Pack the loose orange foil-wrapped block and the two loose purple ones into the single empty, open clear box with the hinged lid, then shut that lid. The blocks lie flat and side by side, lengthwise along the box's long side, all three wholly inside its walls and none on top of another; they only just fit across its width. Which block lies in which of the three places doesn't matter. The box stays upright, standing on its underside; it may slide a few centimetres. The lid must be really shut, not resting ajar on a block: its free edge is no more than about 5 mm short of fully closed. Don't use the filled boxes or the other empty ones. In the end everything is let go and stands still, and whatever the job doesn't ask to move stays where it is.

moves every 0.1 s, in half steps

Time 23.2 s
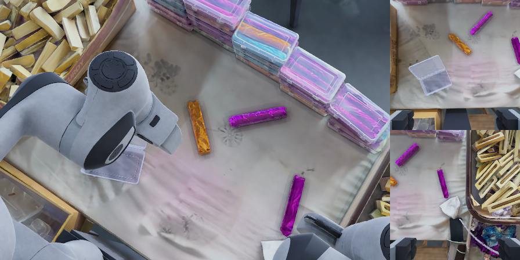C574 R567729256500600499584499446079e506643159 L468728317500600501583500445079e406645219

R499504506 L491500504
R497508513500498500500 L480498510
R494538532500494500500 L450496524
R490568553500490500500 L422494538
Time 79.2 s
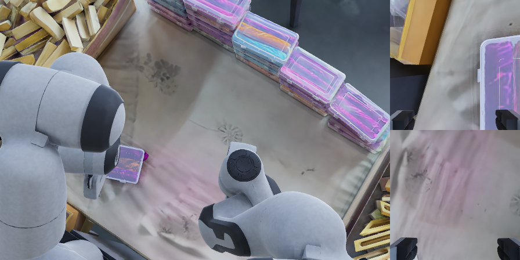C574 R522802298500600500519500598078e537658238 L433823306489588454516547587078e444666307

L508528500
L508528500
L508528500
L508528500
L508528500
L508528500
L508528500
L510512508
L511494514
L514452528
L517410542
L517372552
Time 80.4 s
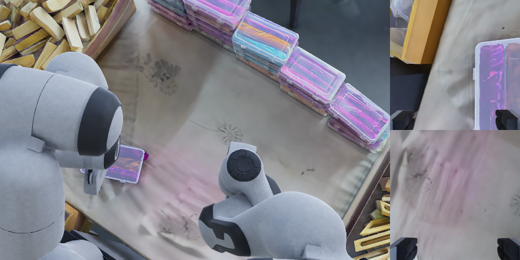C574 R522802298500600500519500598078e537658238 L434820308490588454516547587078e443664305

L517348554
L515362542
L511386526
L506428507
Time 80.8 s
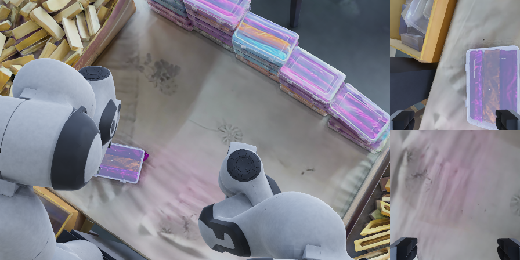C574 R522802298500600500519500598078e537658238 L437800318493589454518546587078e439650289

L498464492
L495488485
L492498483497502507500
L493500487497502507500
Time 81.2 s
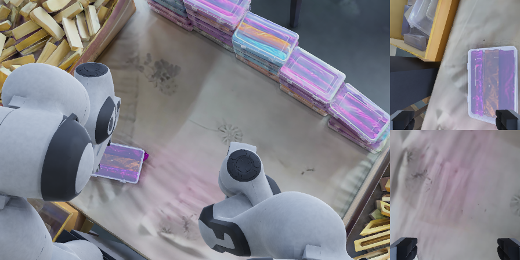C574 R522802298500600500519500598078e537658238 L437797317493589454518546587078e437648285

L494500491499502506500
L496500493
L499498496
hold
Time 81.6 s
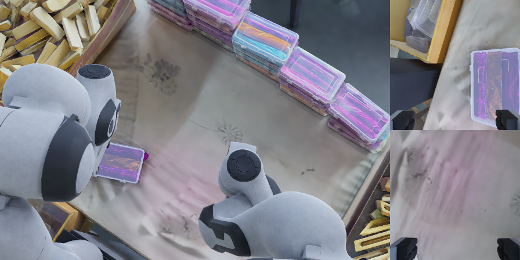C574 R522802298500600500519500598078e537658238 L436797316490588454517547586078e437648285

hold
hold
hold
hold
hold
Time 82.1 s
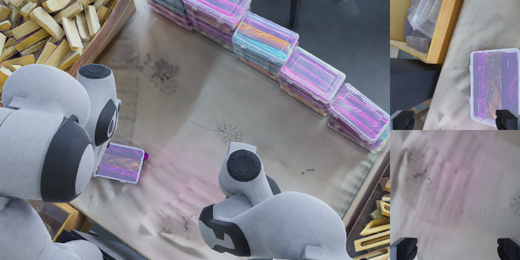C574 R522802298500600500519500598078e537658238 L436797316490588454517547587078e437647285

hold
hold
hold
hold
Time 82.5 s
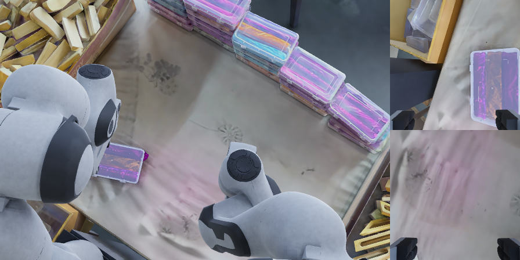C574 R522802298500600500519500598078e537658238 L436797316490588454517547587078e437647285

hold
hold
hold
hold
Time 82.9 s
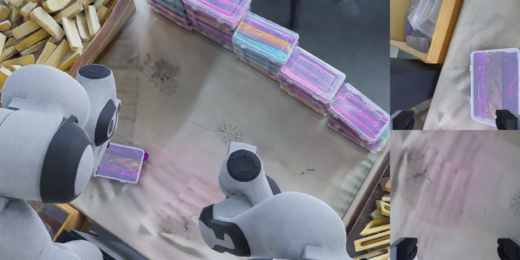C574 R522802298500600500519500598078e537658238 L436797316490588454517547587078e437647285

hold
hold
hold
hold
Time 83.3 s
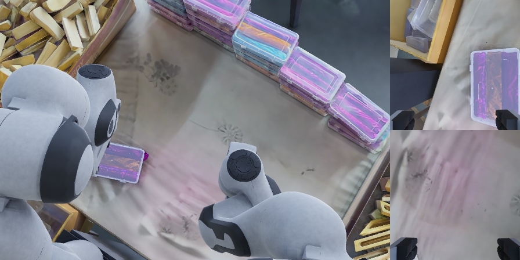C574 R522802298500600500519500598078e537658238 L436797316490588454517547587078e437647285

done
